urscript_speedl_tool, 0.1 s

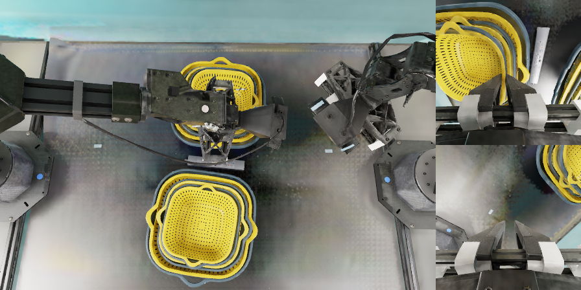R 234 539 218, -15 99 1, -61 -10 79, 14. L 20 608 228, 7 97 24, -7 24 -97, 4. Camera 716, 3 96 29, 100 -3 0

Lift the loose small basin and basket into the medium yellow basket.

speedl(in_tool([0.000, 0.000, 0.000, 0.00, 0.00, 0.00]), a=5) # right
rq_move(195) # right
speedl(in_tool([0.000, 0.000, 0.000, 0.00, 0.00, 0.00]), a=5) # left
rq_move(255) # left
